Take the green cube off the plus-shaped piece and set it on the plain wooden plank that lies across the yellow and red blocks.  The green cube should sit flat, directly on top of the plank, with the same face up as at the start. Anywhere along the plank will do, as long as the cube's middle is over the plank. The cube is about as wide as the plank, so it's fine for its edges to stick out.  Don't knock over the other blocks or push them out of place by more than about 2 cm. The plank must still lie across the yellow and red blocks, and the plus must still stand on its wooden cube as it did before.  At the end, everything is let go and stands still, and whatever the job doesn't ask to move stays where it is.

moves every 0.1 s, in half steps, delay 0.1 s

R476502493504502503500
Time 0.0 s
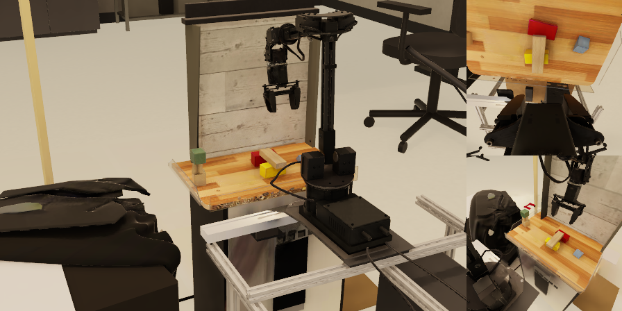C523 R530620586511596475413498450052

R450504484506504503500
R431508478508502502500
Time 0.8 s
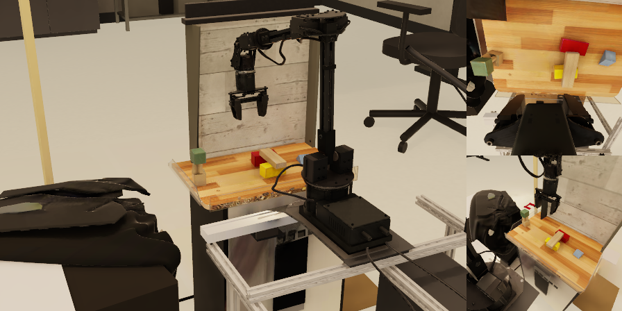C523 R508623581507599488411501454052

R427522469505502504500
R429524470504502503500
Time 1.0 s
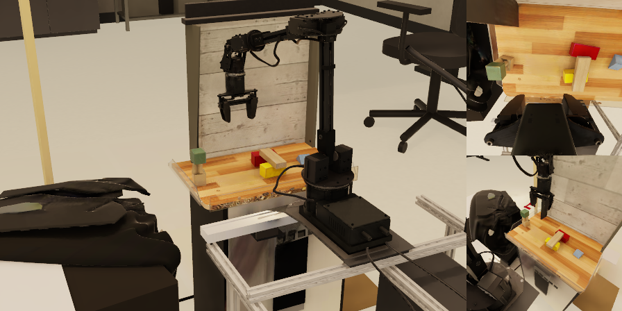C523 R502624579505600492411500455052

R428528471505500502500
R429528473505500502500
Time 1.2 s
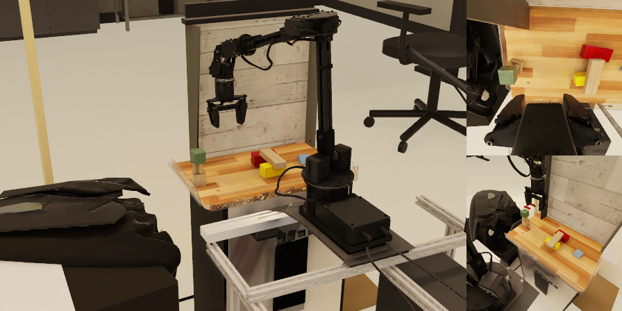C523 R496626576504600493410501457052

R436528473504500500500
R456518481
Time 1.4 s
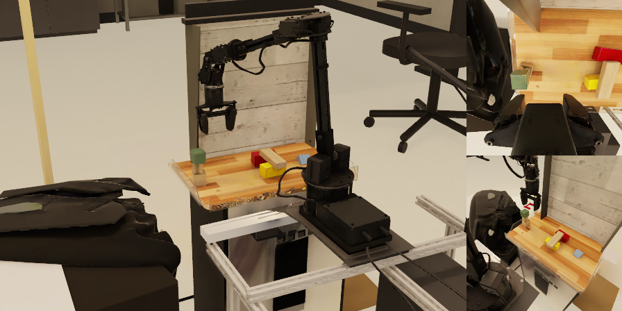C523 R490629574503600495409501457052

R467520486503500501500
R470522491505502502500
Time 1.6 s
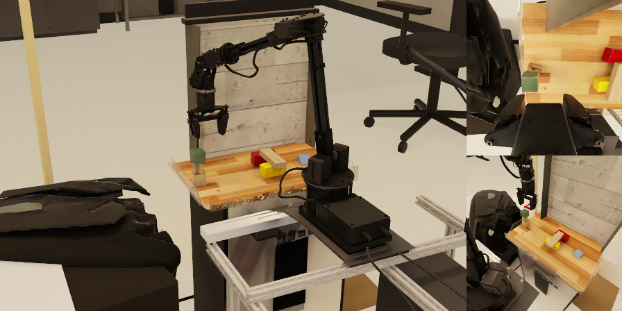C523 R486631573502600496410500457052

R472522490504502500500
R475520488
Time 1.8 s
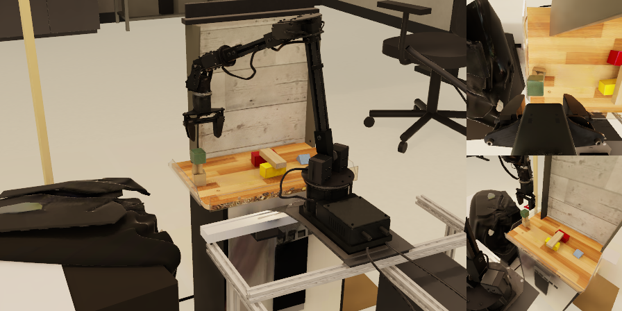C523 R483632572501600498409500459052

R481516490503500501500
R486512494
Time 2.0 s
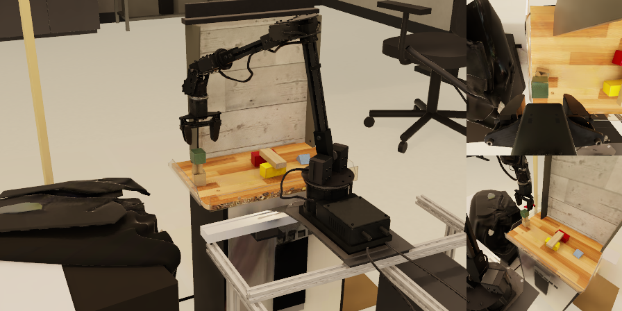C523 R481634572501600499409500459052

R493514495
R497518495
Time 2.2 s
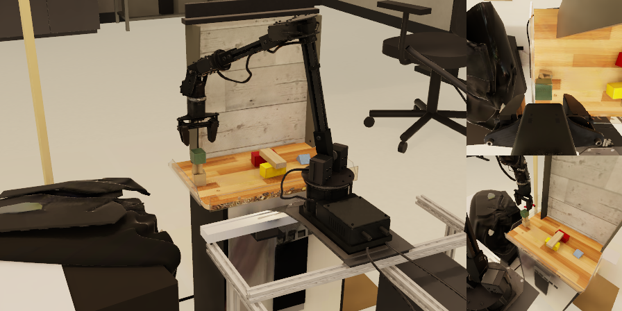C523 R480634572500600500409500459052

R497520495
R498520496
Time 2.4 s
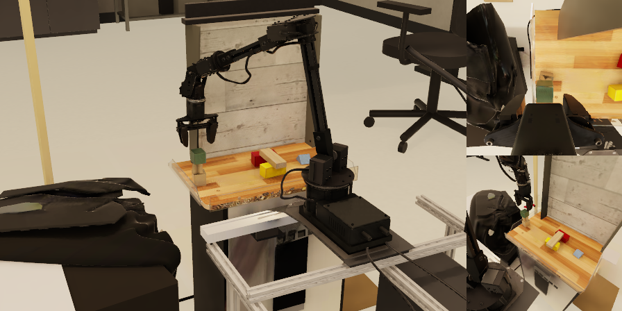C523 R480635572499600501409499459052

R500516496
R501510493
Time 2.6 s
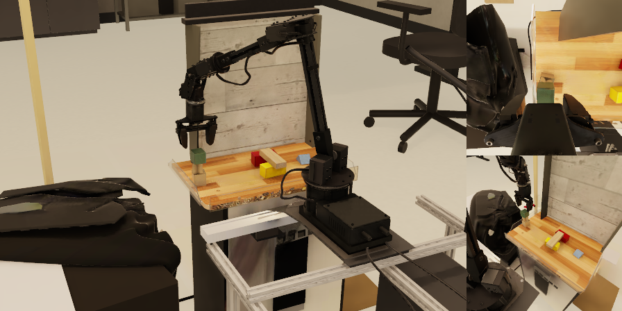C523 R479636572499600501409499459052

R499506494
R499506494
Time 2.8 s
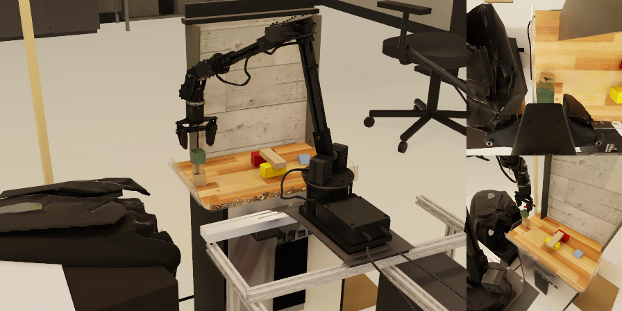C523 R479637572499600501409499459052

R502506495
R502506495
R500506496
